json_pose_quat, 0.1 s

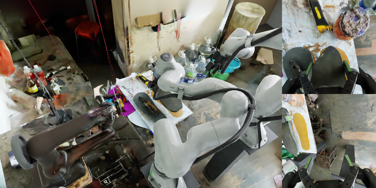R 364 -270 180, 5 41 -91, 0 -91 -41, 90. L 500 52 79, 20 0 -98, -8 -100 -2, 85. Camera -266 591 1173, 55 -30 -78, -47 -88 1
{"right": {"position": [0.364, -0.270, 0.180], "rotation": [0.208, -0.978, 0.004, -0.027], "gripper": 0.090}, "left": {"position": [0.500, 0.052, 0.079], "rotation": [0.005, -0.994, 0.043, -0.101], "gripper": 0.085}}

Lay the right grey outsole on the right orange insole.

{"right": {"gripper": 0.091}, "left": {"position": [0.504, 0.030, 0.059], "rotation": [0.023, -0.992, 0.048, -0.115], "gripper": 0.066}}
